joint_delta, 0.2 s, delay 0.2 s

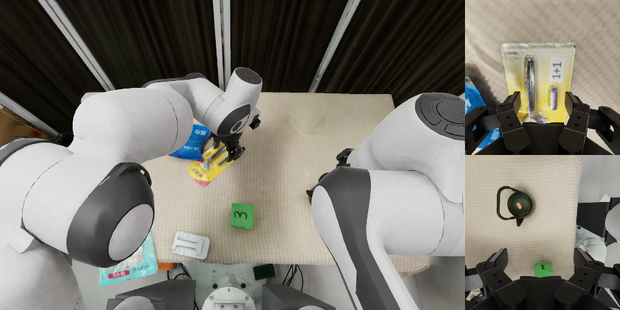R joints 1 -40 0 -154 0 112 46, 324 -246 301, -3 -1 -100, -100 -1 3, 85. L joints -11 36 -15 -105 18 121 -36, 521 31 37, -23 22 -95, -71 -70 1, 58. Camera 180 -25 873, 37 2 -93, 5 -100 -1

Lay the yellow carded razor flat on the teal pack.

L499507505490506521495460
